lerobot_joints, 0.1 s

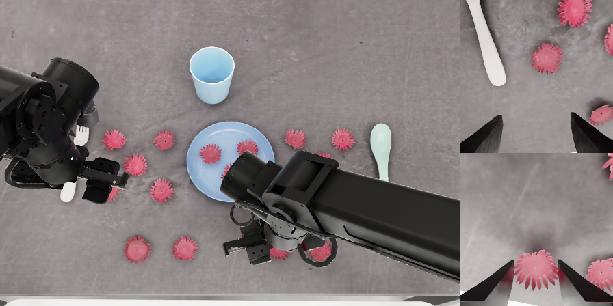R joints 54 94 58 -55 1 38, 159 -85 30, -1 -2 -100, 27 -96 1, 36. L joints -23 85 64 -70 0 -7, 226 212 94, -1 0 -100, -25 -97 0, 57. Camera -5 6 730, 42 -2 -91, 0 -100 2
{"right_j1.pos": 53.8, "right_j2.pos": 93.9, "right_j3.pos": 58.1, "right_j4.pos": -54.6, "right_j5.pos": 0.5, "right_j6.pos": 38.0, "right_grip.pos": 41, "left_j1.pos": -22.9, "left_j2.pos": 84.9, "left_j3.pos": 64.1, "left_j4.pos": -69.5, "left_j5.pos": -0.4, "left_j6.pos": -7.3, "left_grip.pos": 64}

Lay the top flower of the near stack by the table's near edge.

{"right_j1.pos": 54.1, "right_j2.pos": 94.3, "right_j3.pos": 56.8, "right_j4.pos": -52.7, "right_j5.pos": 0.5, "right_j6.pos": 38.4, "right_grip.pos": 36, "left_j1.pos": -22.9, "left_j2.pos": 84.9, "left_j3.pos": 64.1, "left_j4.pos": -69.5, "left_j5.pos": -0.4, "left_j6.pos": -7.3, "left_grip.pos": 65}
